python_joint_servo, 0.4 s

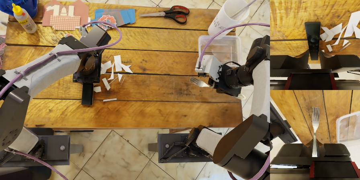R joints -29 78 54 -71 -17 -100, 179 -339 84, 6 31 -95, 94 -33 -5, 11. L joints -35 98 58 -44 -5 -32, 225 94 20, 13 1 -99, -6 -100 -2, 37. Camera 0 -6 846, 23 -7 -97, -2 -100 7
right.servo_j([-0.508, 1.369, 0.938, -1.243, -0.304, -1.751])
right.gripper.move(0.011)
left.servo_j([-0.620, 1.714, 1.010, -0.761, -0.082, -0.555])
left.gripper.move(0.037)

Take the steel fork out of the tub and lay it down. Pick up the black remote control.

right.servo_j([-0.528, 1.365, 0.779, -1.071, -0.335, -1.800])
right.gripper.move(0.000)
left.servo_j([-0.767, 1.778, 1.097, -0.796, -0.144, -0.743])
left.gripper.move(0.000)
